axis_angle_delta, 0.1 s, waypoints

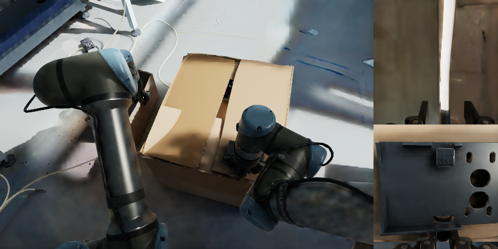R 306 -87 380, 0 0 -100, -22 -98 0, 17. L 750 373 179, 1 3 -100, 24 97 3, 45. Camera 8 9 1158, 52 10 -85, 5 -99 -9

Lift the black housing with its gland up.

right position: 0.2 0.2 3.3; rotation: 0.56 -0.17 -0.81 5.6; gripper: 0.0
left position: 0.0 0.0 2.3; rotation: 0.18 0.03 -0.98 0.7; gripper: 5.1
